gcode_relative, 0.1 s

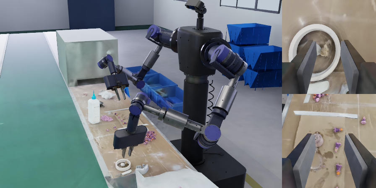R 399 -171 148, -7 70 -71, 100 9 -1, 30. L 544 379 62, 4 -37 -93, -100 -10 0, 26. Camera 944 1675 877, -32 -88 -34, -94 35 0

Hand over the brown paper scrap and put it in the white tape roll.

T1 G91 G1 X0.0 Y0.0 Z0.0 A0.0 B0.0 C0.0 S29.5
T2 G91 G1 X-1.7 Y2.4 Z16.5 A0.0 B0.0 C0.0 S26.0
